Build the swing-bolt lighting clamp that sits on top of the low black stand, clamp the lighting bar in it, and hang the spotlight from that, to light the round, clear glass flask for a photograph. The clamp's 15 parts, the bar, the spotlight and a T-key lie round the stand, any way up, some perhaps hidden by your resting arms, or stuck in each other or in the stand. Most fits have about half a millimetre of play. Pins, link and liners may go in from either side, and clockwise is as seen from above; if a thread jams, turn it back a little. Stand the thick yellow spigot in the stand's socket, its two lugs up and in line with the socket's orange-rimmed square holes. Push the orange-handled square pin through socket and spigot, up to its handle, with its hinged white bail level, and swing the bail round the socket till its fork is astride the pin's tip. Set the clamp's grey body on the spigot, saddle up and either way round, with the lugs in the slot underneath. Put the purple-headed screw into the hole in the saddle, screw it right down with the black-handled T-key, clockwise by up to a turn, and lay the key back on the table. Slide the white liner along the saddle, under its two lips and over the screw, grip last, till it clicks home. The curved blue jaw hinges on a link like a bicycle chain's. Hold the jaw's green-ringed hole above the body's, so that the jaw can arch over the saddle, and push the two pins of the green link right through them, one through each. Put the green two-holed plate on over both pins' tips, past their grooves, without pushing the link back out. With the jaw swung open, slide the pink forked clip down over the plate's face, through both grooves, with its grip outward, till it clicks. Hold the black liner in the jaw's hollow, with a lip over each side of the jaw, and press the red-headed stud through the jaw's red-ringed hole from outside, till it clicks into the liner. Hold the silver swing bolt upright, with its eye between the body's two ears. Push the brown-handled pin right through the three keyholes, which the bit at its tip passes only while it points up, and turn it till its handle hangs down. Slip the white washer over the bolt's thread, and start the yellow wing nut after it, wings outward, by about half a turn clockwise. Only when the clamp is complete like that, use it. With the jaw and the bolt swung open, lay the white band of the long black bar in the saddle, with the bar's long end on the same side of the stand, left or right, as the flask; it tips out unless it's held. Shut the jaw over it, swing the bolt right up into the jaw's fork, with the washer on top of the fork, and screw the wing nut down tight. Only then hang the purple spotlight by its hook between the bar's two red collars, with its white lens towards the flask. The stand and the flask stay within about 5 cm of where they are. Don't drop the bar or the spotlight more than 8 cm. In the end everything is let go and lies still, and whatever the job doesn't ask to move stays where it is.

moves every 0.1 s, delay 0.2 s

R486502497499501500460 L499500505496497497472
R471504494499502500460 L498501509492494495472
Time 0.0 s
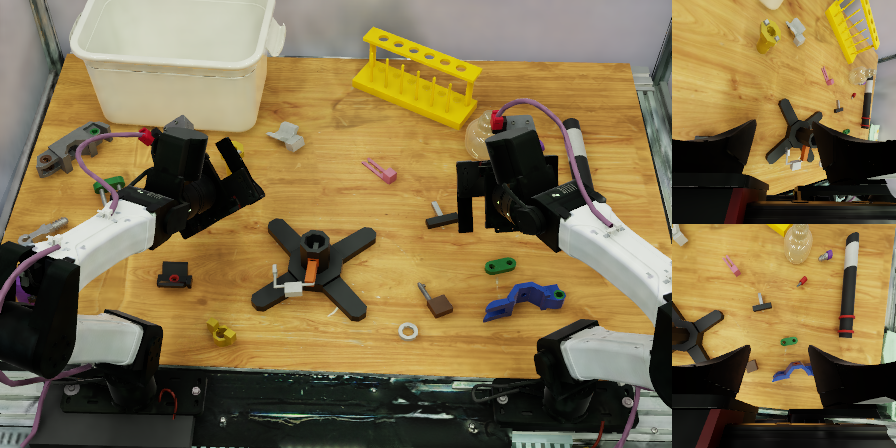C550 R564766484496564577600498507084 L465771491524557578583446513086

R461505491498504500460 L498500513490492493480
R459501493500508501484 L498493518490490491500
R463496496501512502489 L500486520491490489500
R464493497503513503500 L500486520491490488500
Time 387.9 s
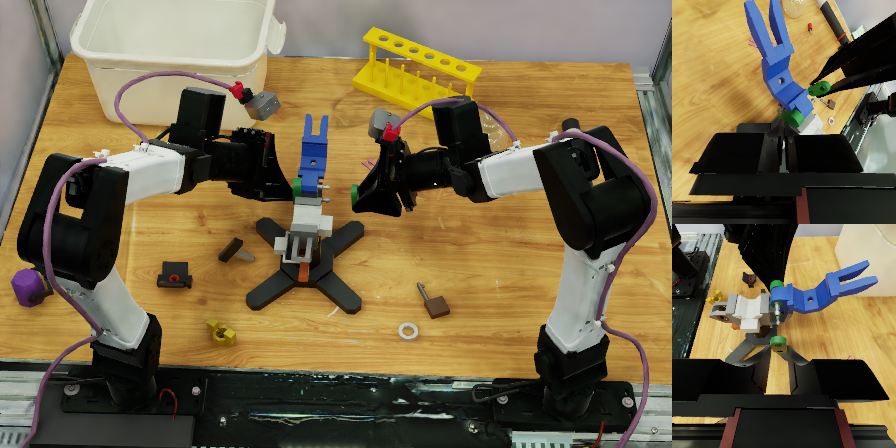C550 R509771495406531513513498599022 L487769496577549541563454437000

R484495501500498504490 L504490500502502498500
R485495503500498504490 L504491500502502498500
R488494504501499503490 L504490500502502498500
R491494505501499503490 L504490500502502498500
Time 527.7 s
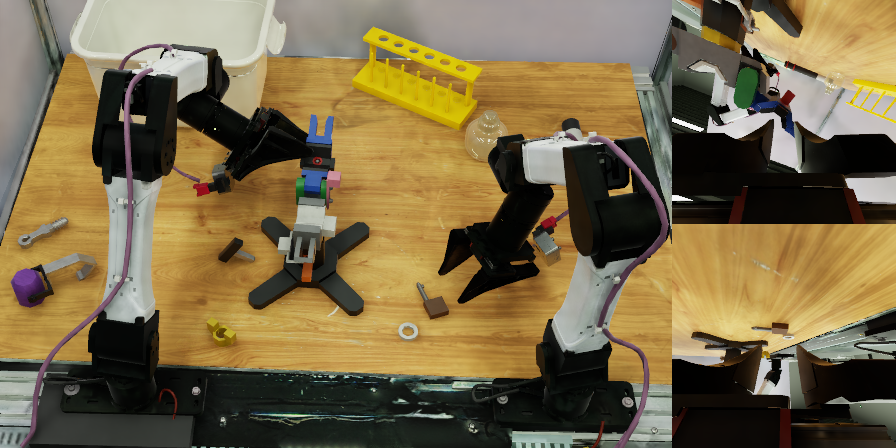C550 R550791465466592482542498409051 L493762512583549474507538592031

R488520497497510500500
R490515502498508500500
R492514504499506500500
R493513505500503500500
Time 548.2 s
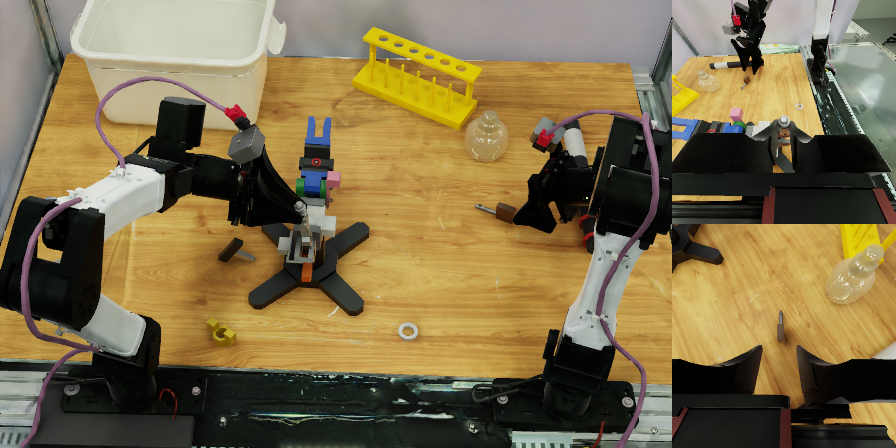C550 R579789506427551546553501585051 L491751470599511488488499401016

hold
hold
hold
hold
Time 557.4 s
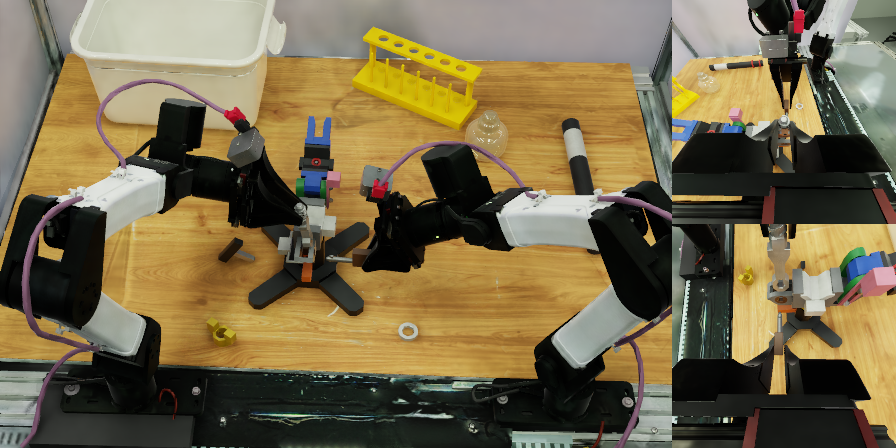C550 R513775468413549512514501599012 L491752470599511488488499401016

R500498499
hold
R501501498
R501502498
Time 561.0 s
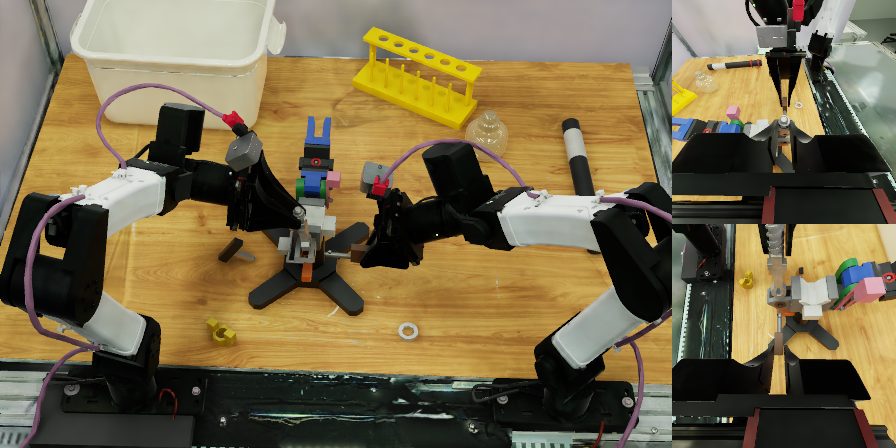C550 R512774468413547512514500599012 L491754470599510487487500401016

L497501500
L497502500
L497502500498499502490
L498502500497499502490
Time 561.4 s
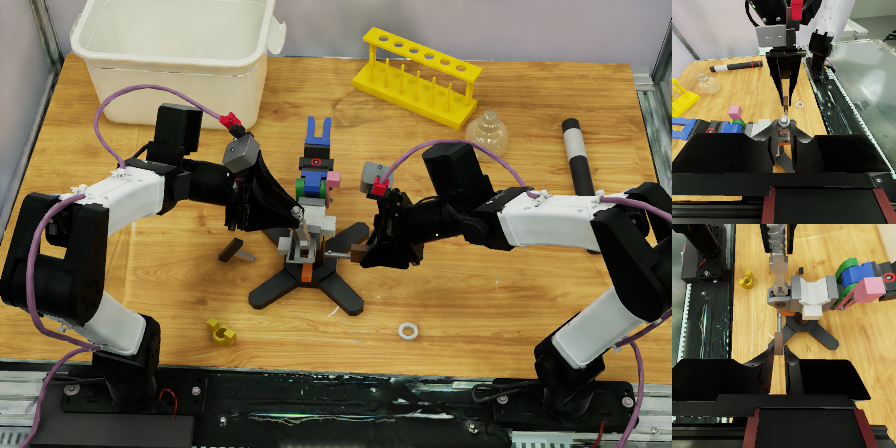C550 R512774468413547512514500599012 L490754470599510487487502401016

L498503501497498502490
L499502501497498502490
hold
hold
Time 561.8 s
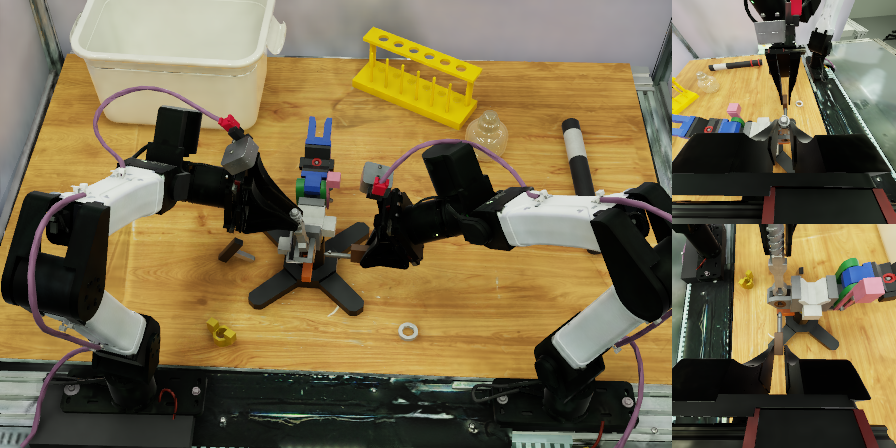C550 R512774468413548512514500599012 L490755470599510487487501401016

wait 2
R499500500 L502500501499499503490
R498499501 L504501500499499505490
R497499501 L505502500499499507490
R496498502501501500490 L506502500500499509490
R495497502 L506504500500499509490
R494496503 L506505500501499509490
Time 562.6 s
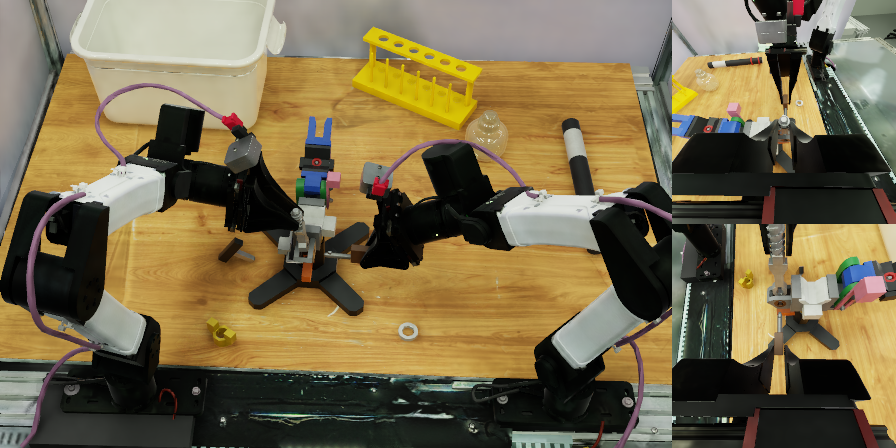C550 R512774467413548511513501599012 L490755470598515488488499401016

R494495505 L505506500501499508490
R494495506502502501490 L505506500501499509490
R494493507503502501490 L504507500501500507490
R493491508504502502490 L503509500501500505490
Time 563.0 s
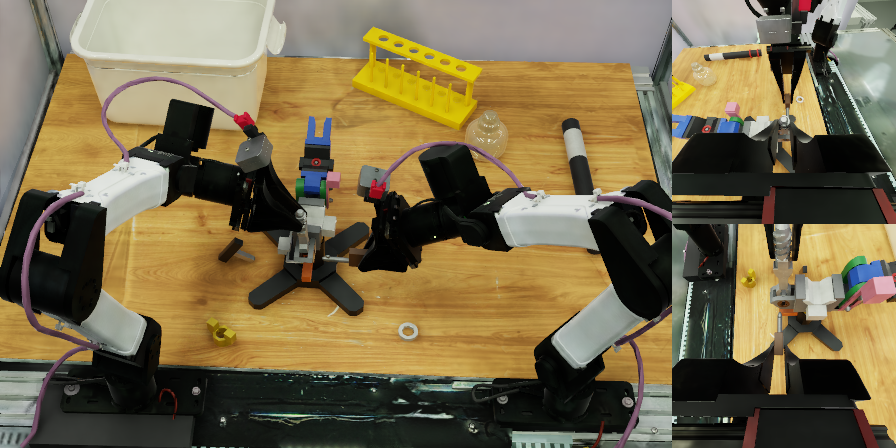C550 R512775466413549510512501599012 L492756470597521489489499401016

R493491509504502502490 L502508501
R494491509503502502490 L502506501
R495491509503503502490 L502507501
R495490509503503502490 L501507501
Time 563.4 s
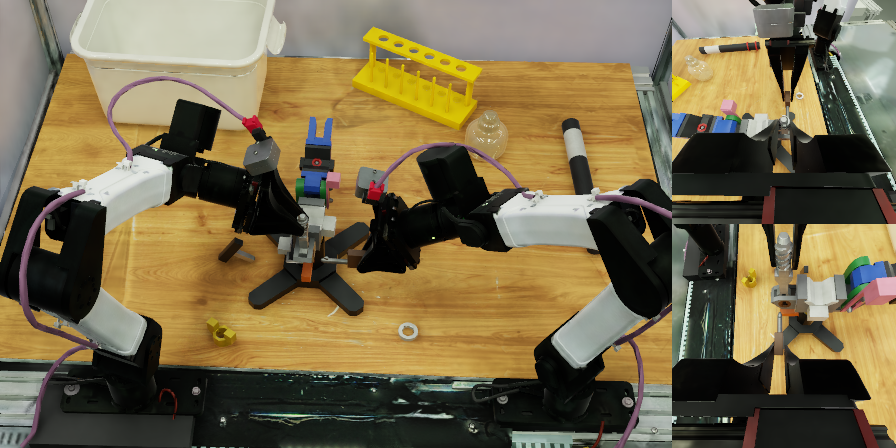C550 R511775466413549510512501599012 L492758469596524489489498401016

R495490509503503502490 L501507501
R495490508503502502490 L501506501
R495491506502502502490 L501505500
R496493504 L501505500
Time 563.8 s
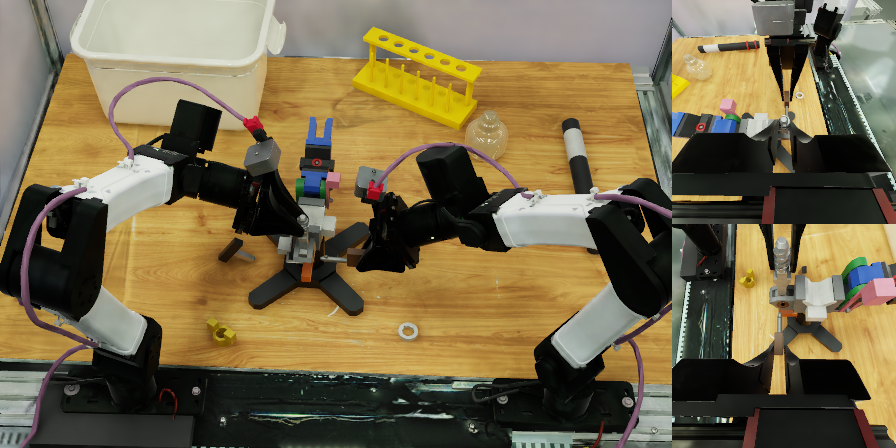C550 R511775467413548512513500599012 L492758470596524489489498401016

R498497502 L501504500
L501504500
L501503500
hold
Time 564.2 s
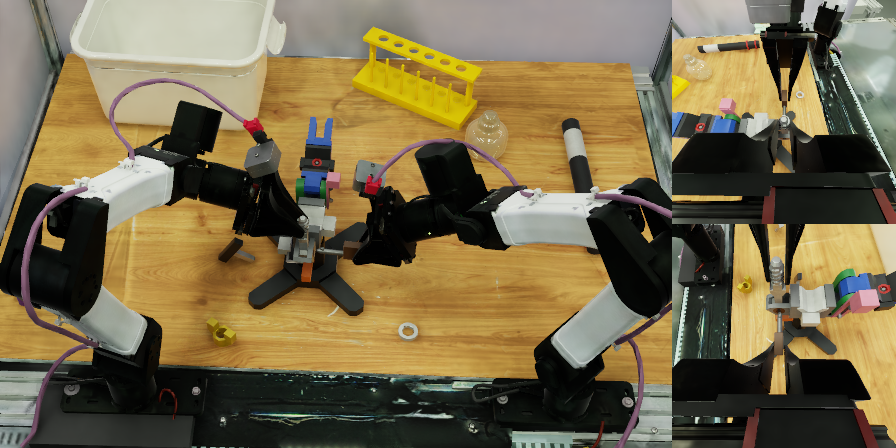C550 R510773469413547513514498599012 L492759470596524488488499401016

hold
hold
hold
hold
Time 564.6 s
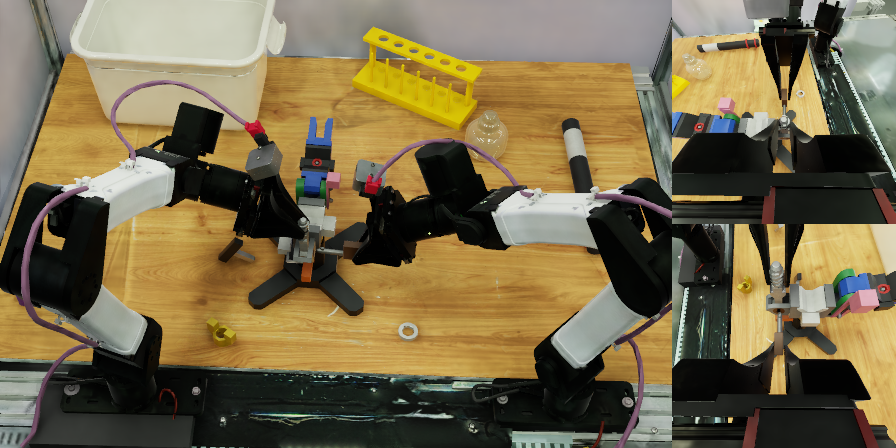C550 R510773469413547513514498599012 L492760470596525489488499401016

L500499501
hold
hold
L500498501
L500497500
L500498500
L500498500
L500498500
L500498500
L500498500
L500498500
L500498500
L500498500
L500498500
L500498500
L500498500
L500498500
L500498500
L500498500
hold
L500498501
hold
L500498500
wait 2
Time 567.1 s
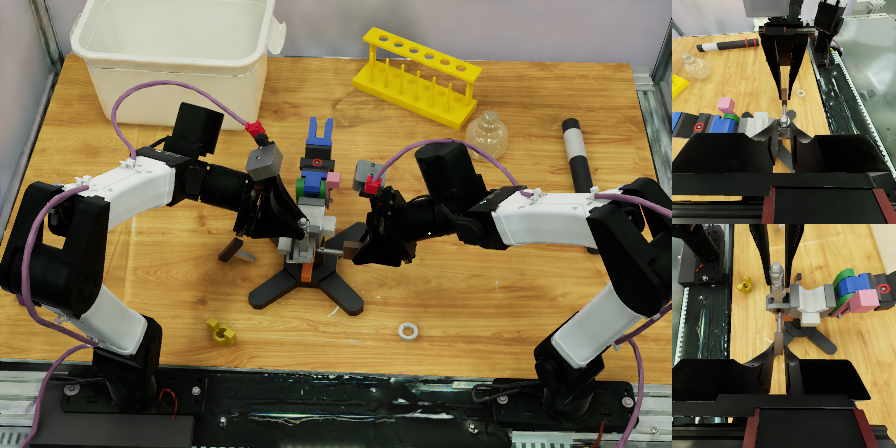C550 R510773469413547513514498599012 L492760470596525488488499401016

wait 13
R501501499
R501501498
R500501498
R499501499
R499501499
R498501500
R497501500
R495501500
R494500500
R493500501
R494499503
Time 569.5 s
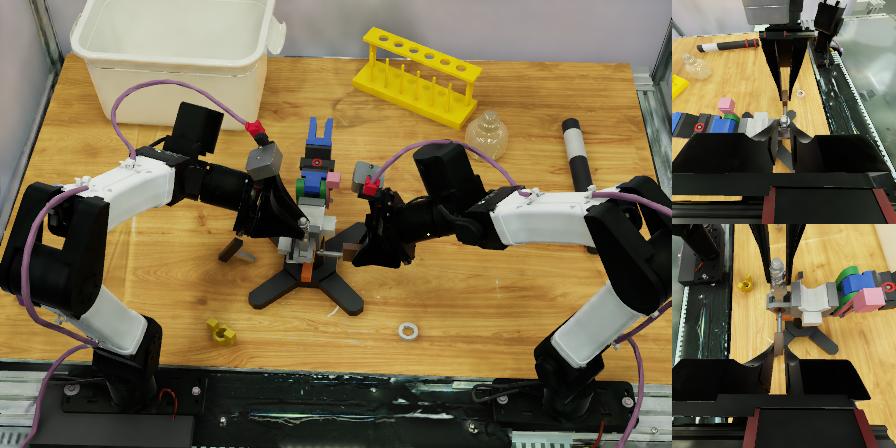C550 R509774468413548512513499599012 L492760470596525488488499401016

R494498504
R495496505
R496495505
R496495505502501501490
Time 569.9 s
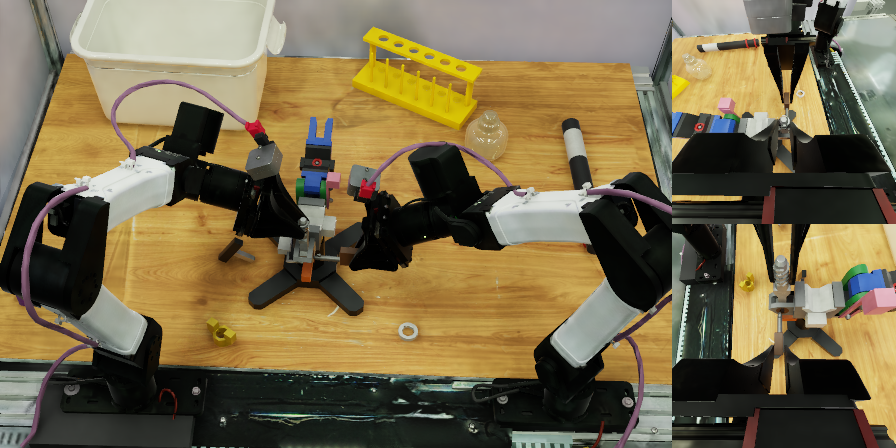C550 R508775467413548511513501599012 L492760470596525489488499401016

R496495505503501501490
R496495505503501501490
R496495505503501502490
R496495505503501502490
R496495504503501502490
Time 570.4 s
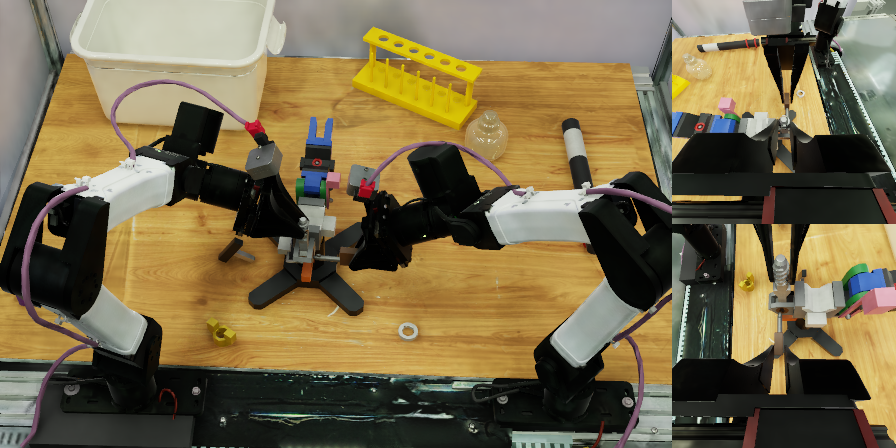C550 R508775468413549511513501599012 L492760470596525489488499401016

R499493504502501502490
R501492505502501502490
R503491504502500502490
R505490504
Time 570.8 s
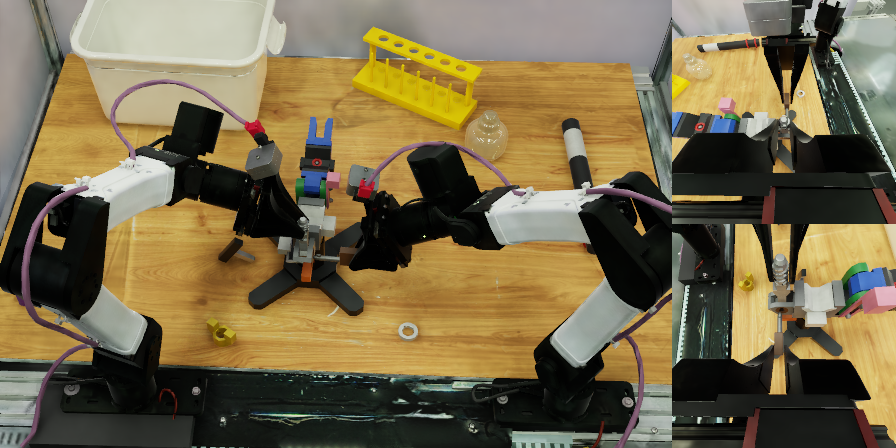C550 R508775468414549511513501599012 L492760470596525489488499401016

R504490503
R503490502
R503491501
R503491501
R503491501
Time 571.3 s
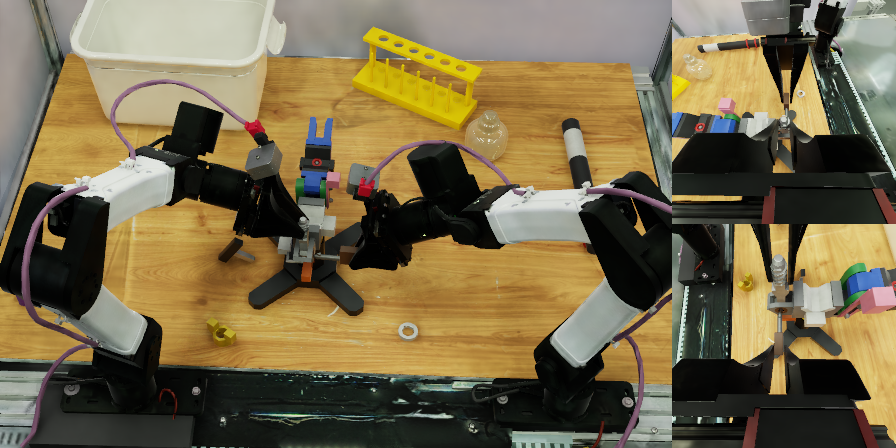C550 R508775468414549511514501599012 L492760470596525489488500401016

R503491501
R503492500
R503499497
R502502497
R502504497
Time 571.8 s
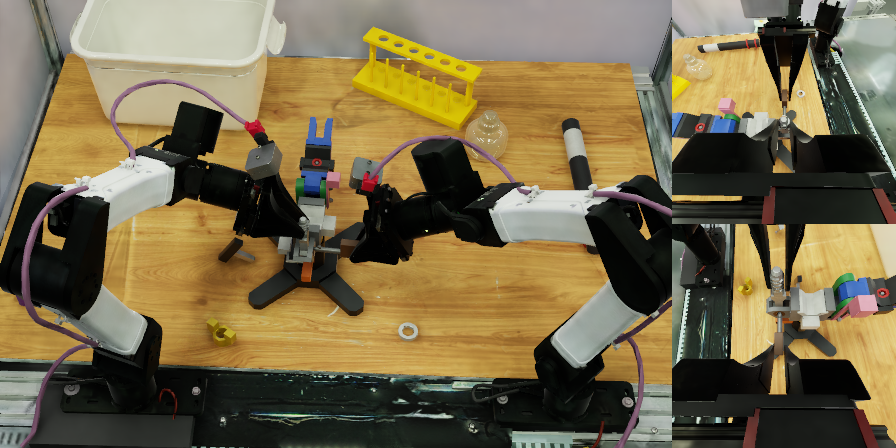C550 R509771469412546513514498599012 L492760470596525489488500401016

R502505497
R502505498
R502505498
R502505498
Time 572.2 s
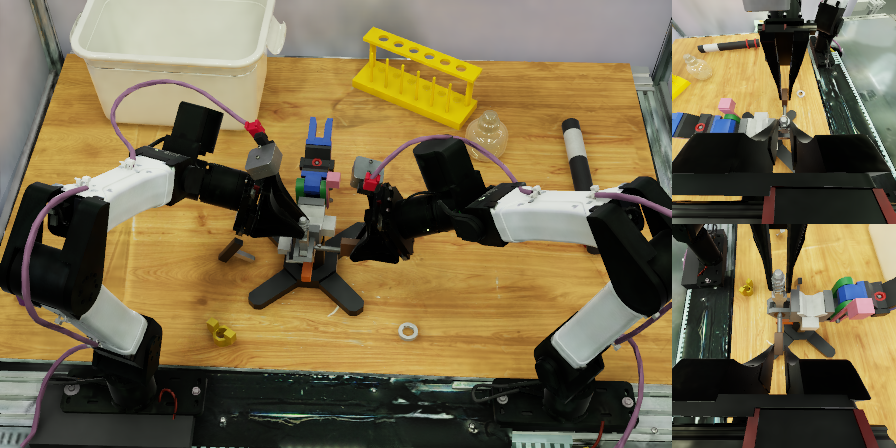C550 R509771469412546512513498599012 L492760470596525489488500401016

R502505498
R502505499
R502504499
R501504499
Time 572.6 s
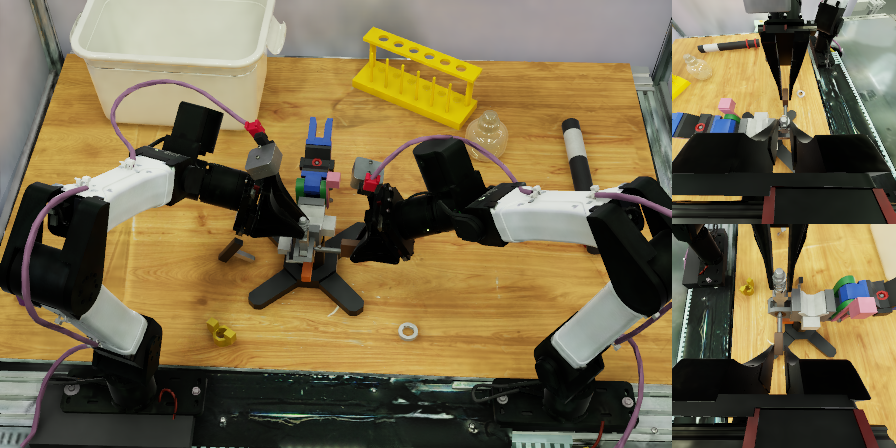C550 R509771468412546512512499599012 L492760470596525489488500401016

R501503499
R501503499
R501503499
R501503499
R501503499
R501503499
R501502500
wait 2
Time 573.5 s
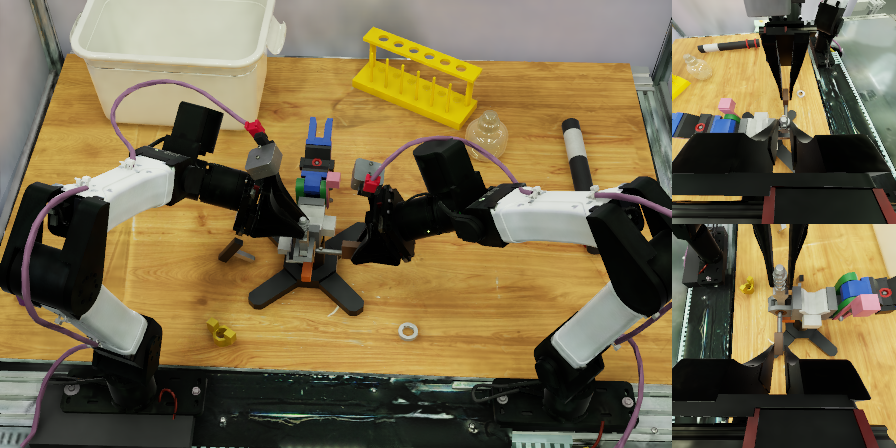C550 R509772468412547511512499599012 L492760470596525489488500401016

hold
R500501501
R500502502
R500501502
R500501502
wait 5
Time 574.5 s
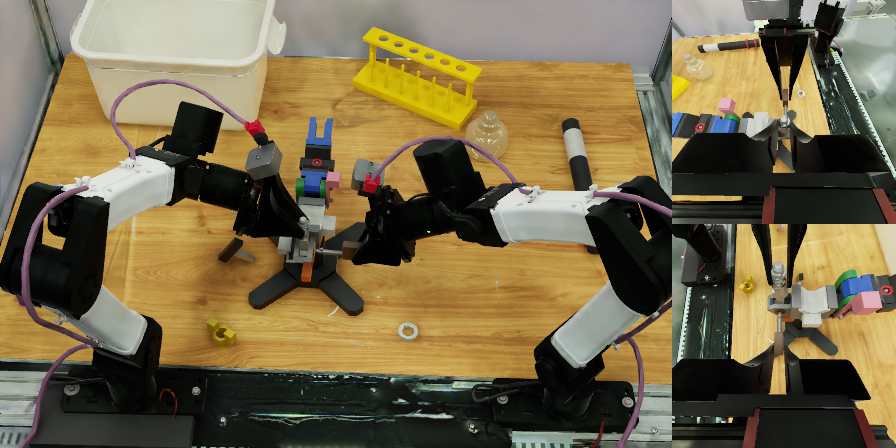C550 R509773468413547512513500599012 L492760470596525489488500401016

hold
hold
hold
R499498501
R499498501
hold
R499498501
R499498501
R499498501
R499498500
R499498500
R499498500
R499498500
R499498501
R499498500
R499498500
R499498500
R499498500
R499498501
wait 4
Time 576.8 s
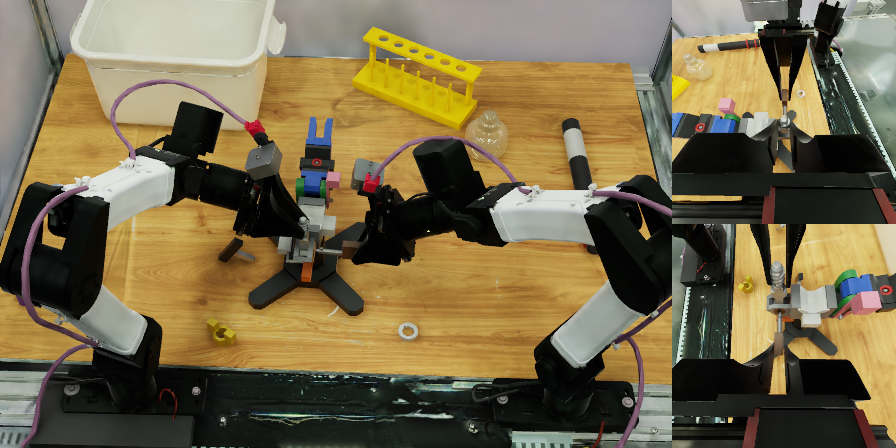C550 R509773469413547512513499599012 L492760470596525489488500401016

hold
R500500499
R501500499
R500500499
R498500499
R497500499
R496500500
R495502501
R494504501
R494504501
R495503501
R496502501
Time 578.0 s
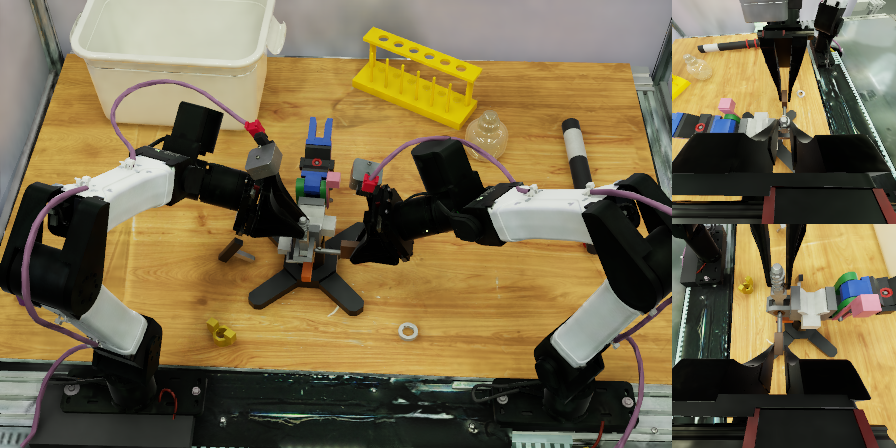C550 R508773469412547511512499599012 L492760470596525489488500401016

R497502501
R498502501
R498501501
R498501501
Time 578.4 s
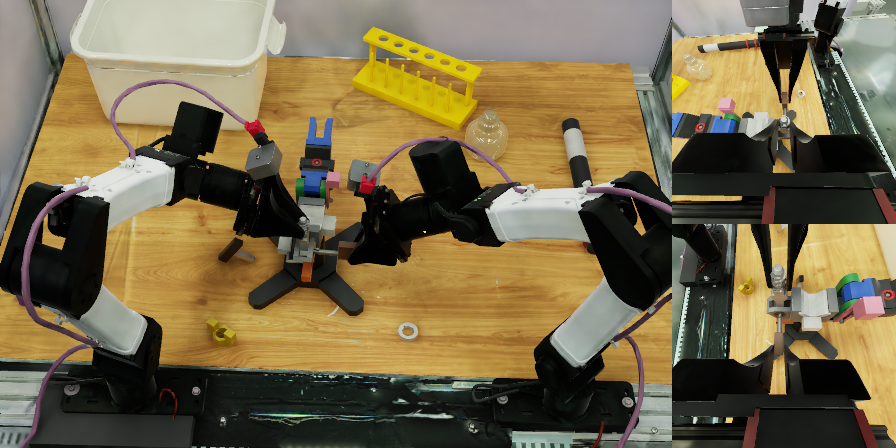C550 R508773469412547511512499599012 L492760470596525489488500401016

R498501501
hold
hold
hold
hold
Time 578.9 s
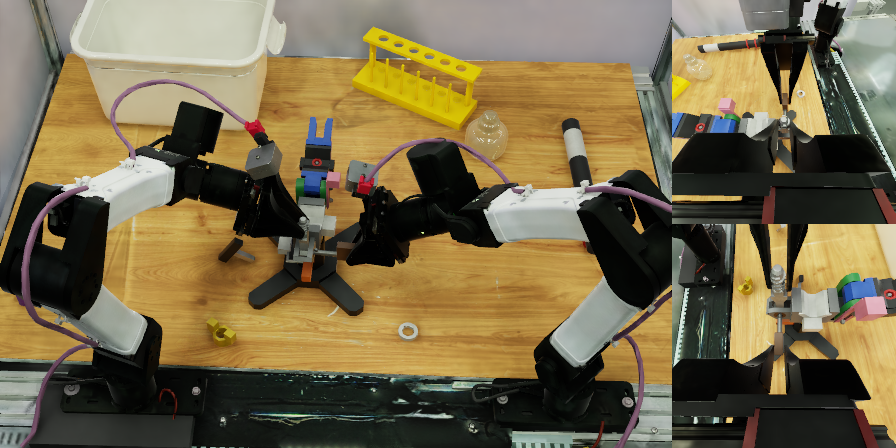C550 R507774469413547512513499599012 L492760470596525489488500401016

R498500501499500501490
R496500501
R494499501
R493499501
R494499501
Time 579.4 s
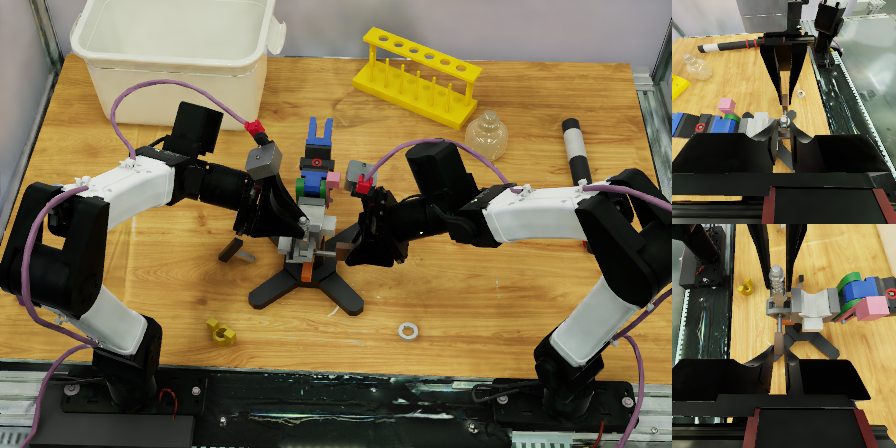C550 R506774469412547511513500599012 L492760470596525489488500401016

R494499501
R494499501
R493498501
R493499501
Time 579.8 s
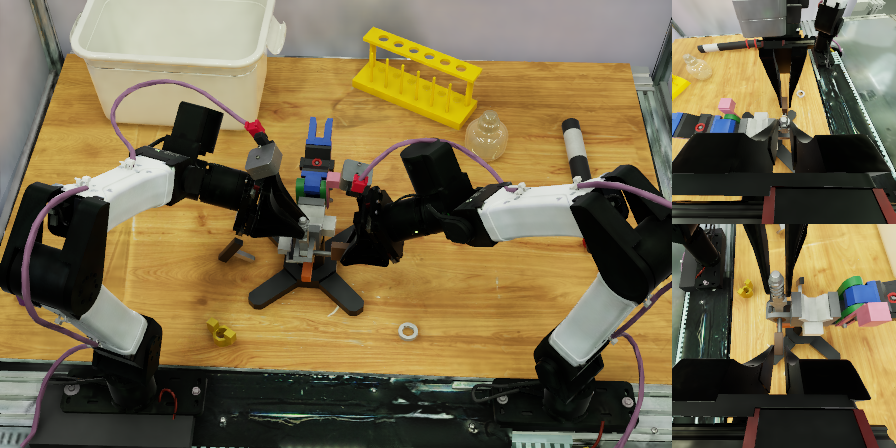C550 R504774469412547511513501599012 L492760470596525489488500401016

R493499501
R493499501
R493499501
R493498501
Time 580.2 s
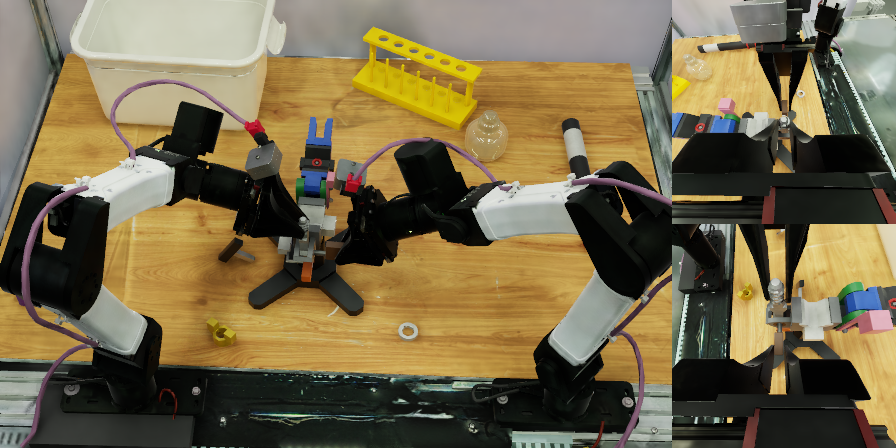C550 R503774469412547511513501599012 L492759470596525489488500401016

R493499501
R493499501
R493499501
R493499501
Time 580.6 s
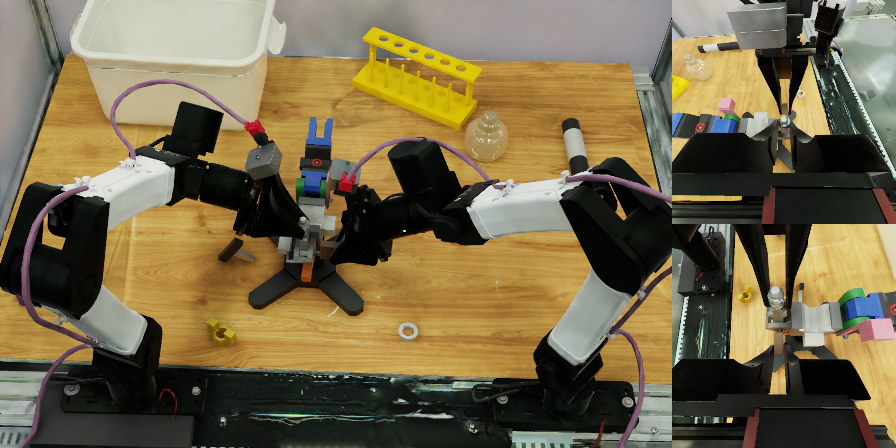C550 R501774470412547511513500599012 L492759470596525489488500401016

R493499501
R495499501
R498499501
hold
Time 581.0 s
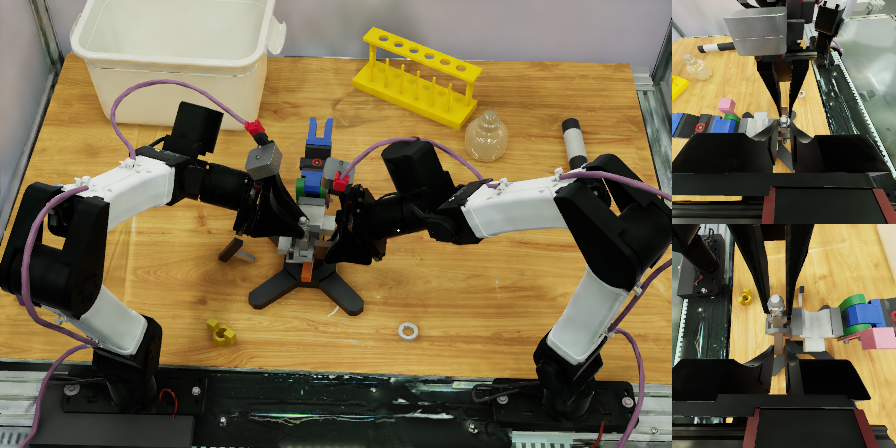C550 R499774470412547511513501599012 L492759470596525489488500401016

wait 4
R500500500508500499490
R500500499515500498490
R500501499522500497490
R500500499528500497490
R500501499530499497490
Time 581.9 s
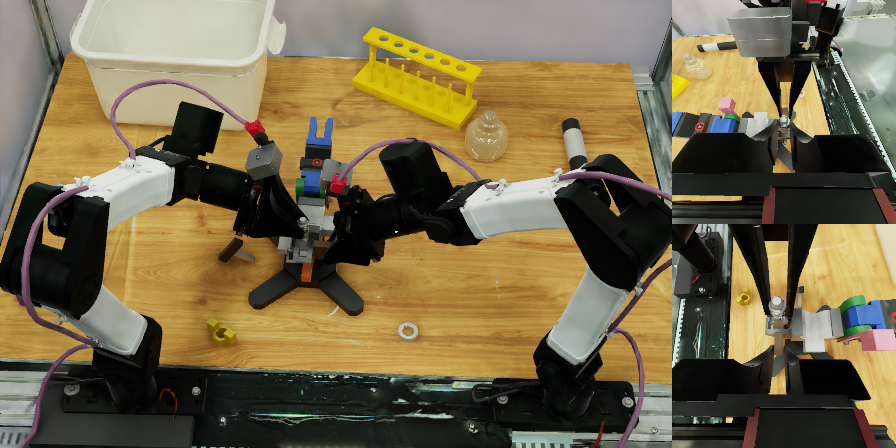C550 R498774470414548516514491599012 L492760470596525489488499401016

R501501499531499497490
R501501499531499498490
R501501499531499498490
R501501499530498497490
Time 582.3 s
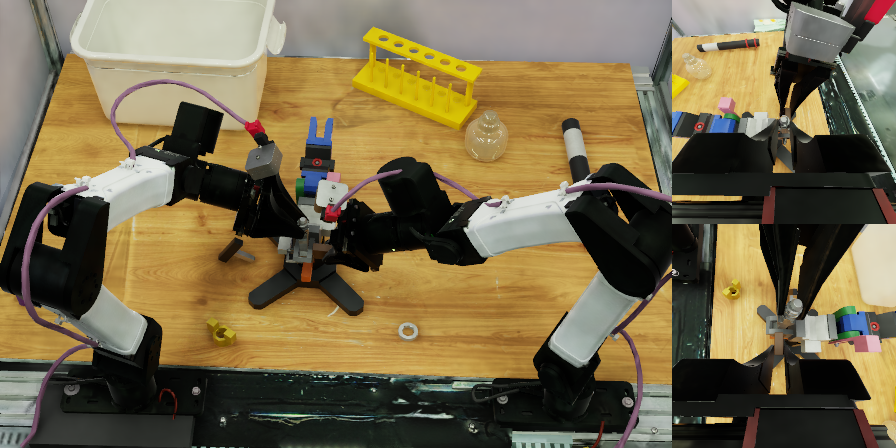C550 R498774469415545529513465593012 L492760470596525489488499401016

R500501499530498497490
R500501499530498496490
R501502499530499497490
R501502499529498497490
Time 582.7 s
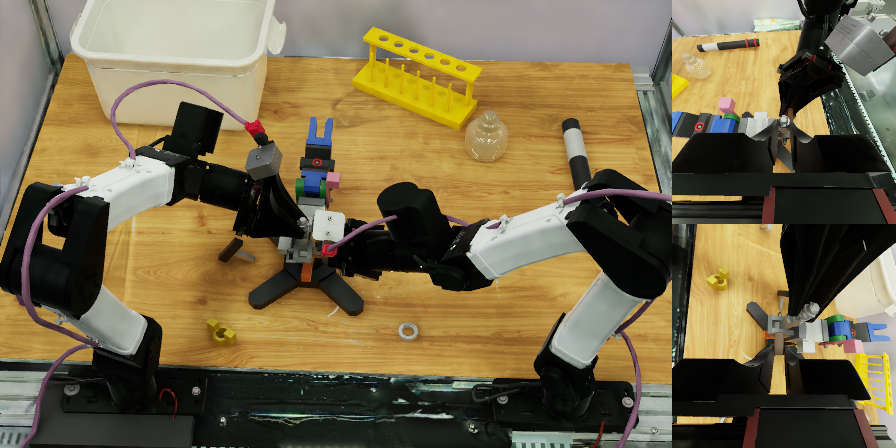C550 R498774469417538540511441580012 L492760470596525489488499401016

R500502499529498497490
R500502499529498496490
R501502499529499496490
R501502499529498496490
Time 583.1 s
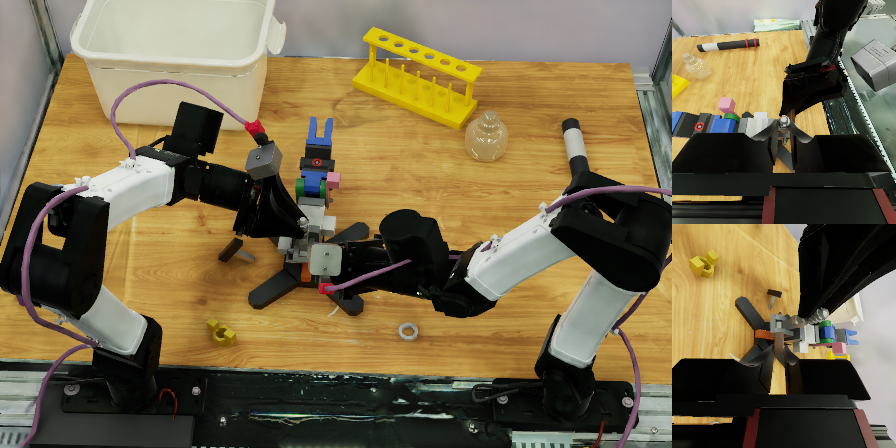C550 R498774469417530548509424564012 L492760470596525489489499401016

R501502499528498495490
R501502499528498495490
R501502499528498494490
R502501498520498495490
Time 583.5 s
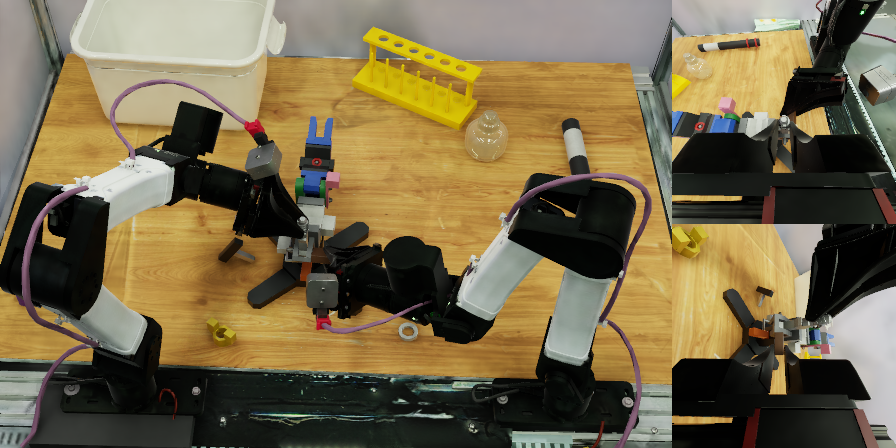C550 R498775469418518555507409541012 L492760470596525489489499401016

R502501498513498496490
R502501498506498497490
R502501498503498498490
R502501498502498498490
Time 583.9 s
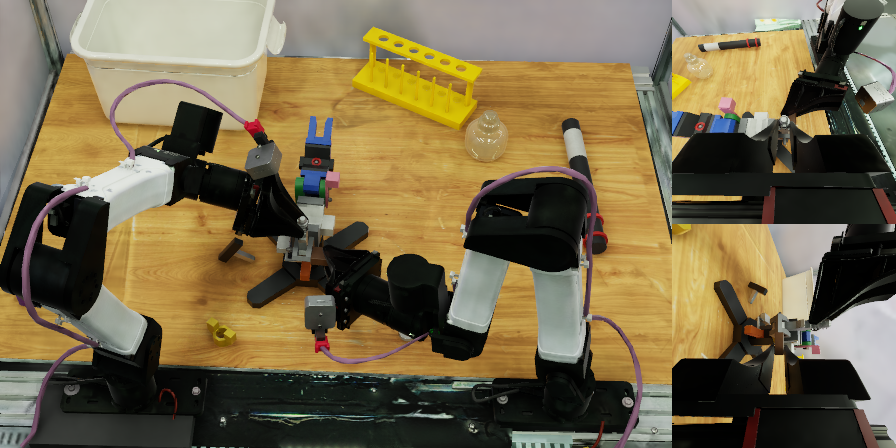C550 R498775469419512557504404526012 L492760470596525489489500401016

R502501498502498498490
R502501498502498498490
R502501498501498498490
R502501498501498498540
R502501498501498498540
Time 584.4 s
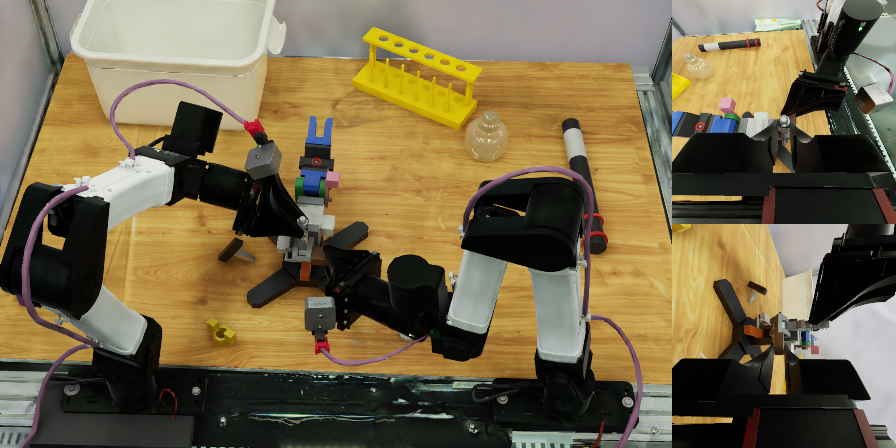C550 R498775469419511557504403525012 L492760470596525489489500401016

R502501498501498498540
R503501499501499499508
R503501499
R504502499
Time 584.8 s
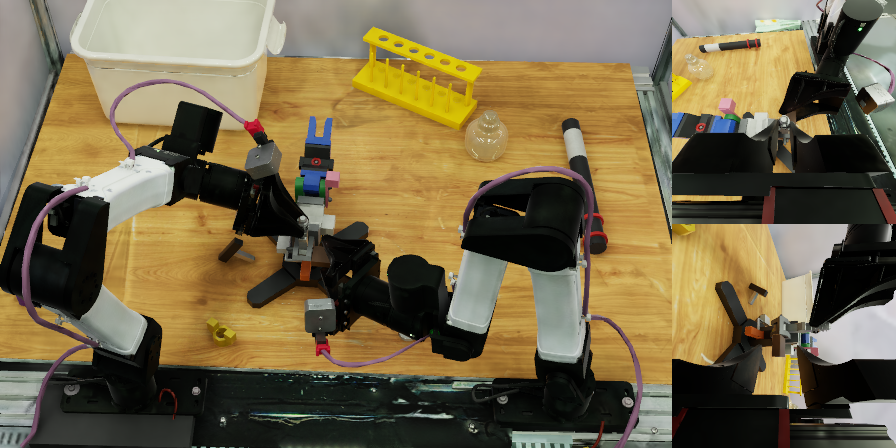C550 R497775468417511555503403525055 L492759470596525489489500401016

R504502499
R503502500
hold
hold
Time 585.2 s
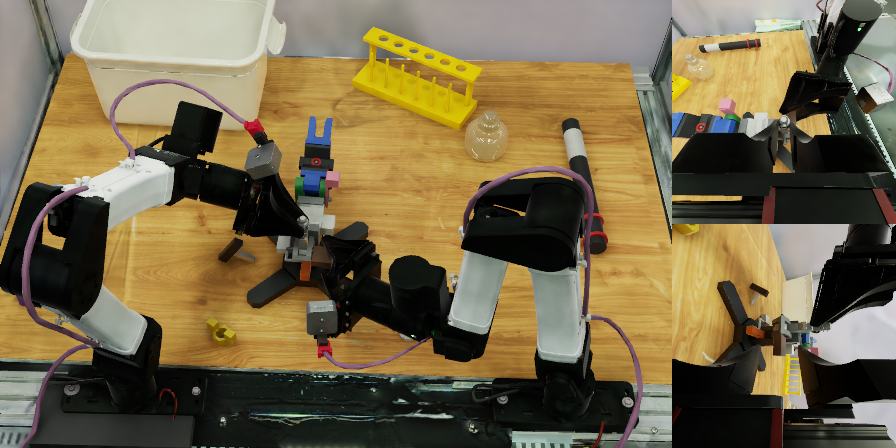C550 R498775468417512555502403524056 L492759470596525489489500401016

hold
hold
hold
hold
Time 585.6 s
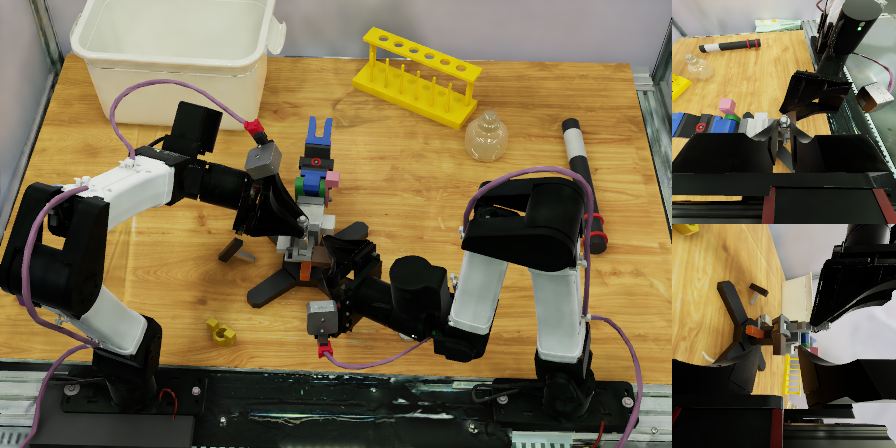C550 R498775468417511555503403524056 L492759470596525489489500401016

L500500496505501499490
L500501493511500499490
L500501490517500498490
L499502489521500498490
L499503489521500498490
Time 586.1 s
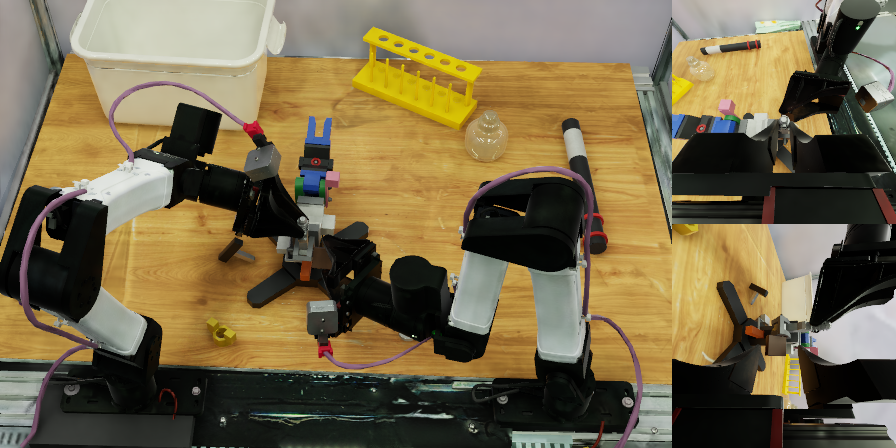C550 R498775468417511555503403524056 L492759469597524491488507401016

L499504490520500497490
L499504490521500497490
L499505490521500497490
L500504493515499499490
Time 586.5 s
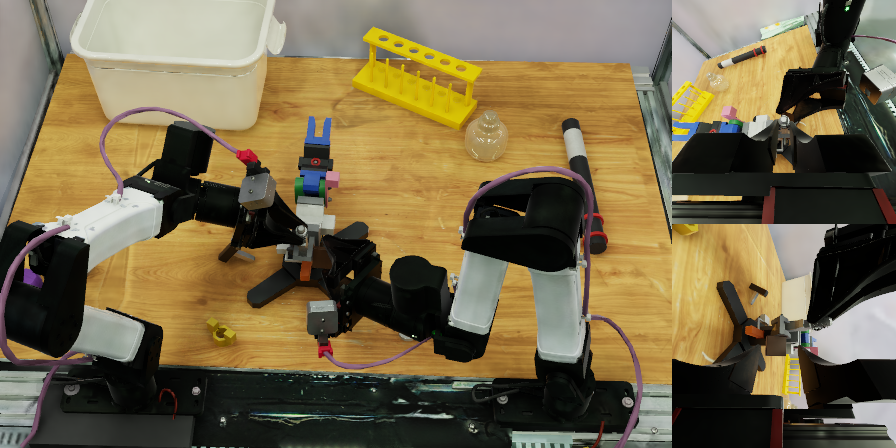C550 R498775468417511555503403524056 L491760466597523496489528405016

L500504494514499499490
L500504494514500498490
L500504495513500498490
L500504494514500498490
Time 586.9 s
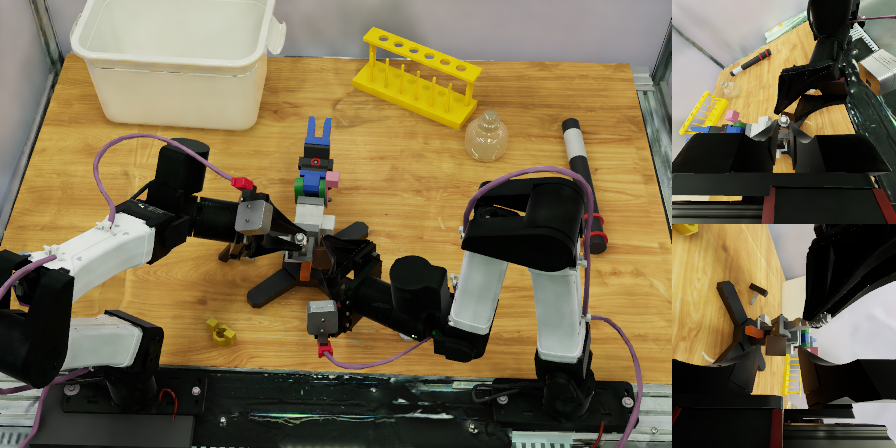C550 R498775468417511555503403524056 L491761464597522499490543410016

L500505494515500498490
L500505495514499498490
L500503497510499499490
L501502499505500500490
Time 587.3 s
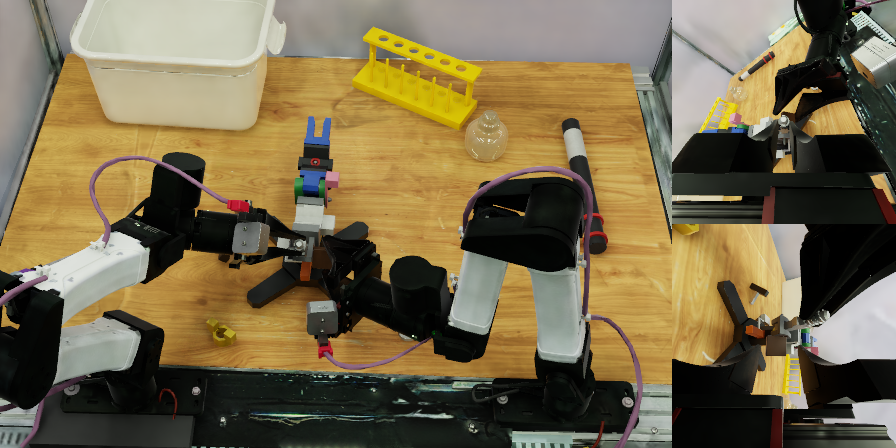C550 R498775468417512555503403524056 L491762462598520502491555417016

hold
hold
L501501500502500500524
L501501500502500500524
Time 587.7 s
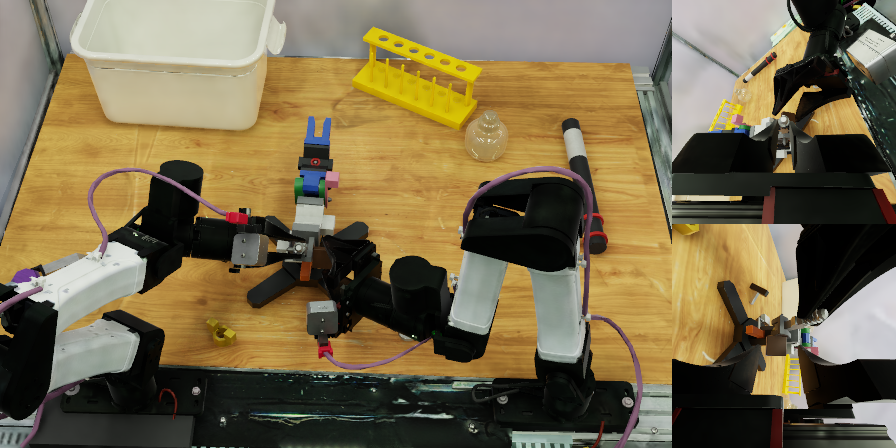C550 R498775468417512555503403524056 L491762461598520503491557419016

L501501501501500500522
L499503502
L498504502
L498503501
